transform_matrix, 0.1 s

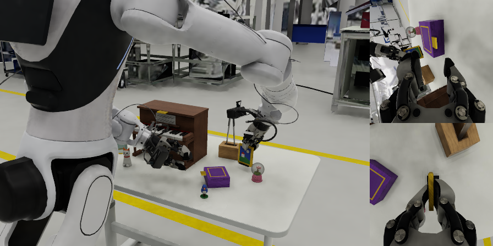R 467 -300 88, 13 48 -87, 96 -27 0, 8. L 274 -162 71, 35 -81 -47, -20 42 -88, 39. Camera -658 -730 565, 81 50 -31, 52 -85 0
right matrix: 0.240 0.961 0.133 0.467 0.834 -0.275 0.478 -0.300 0.496 -0.003 -0.868 0.088; gripper: 0.008
left matrix: -0.916 -0.197 0.348 0.274 -0.400 0.425 -0.812 -0.162 0.012 -0.884 -0.468 0.071; gripper: 0.039

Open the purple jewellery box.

right matrix: 0.236 0.962 0.135 0.468 0.833 -0.272 0.481 -0.297 0.500 -0.001 -0.866 0.086; gripper: 0.000
left matrix: -0.920 -0.188 0.344 0.276 -0.392 0.427 -0.815 -0.168 0.007 -0.885 -0.466 0.069; gripper: 0.040
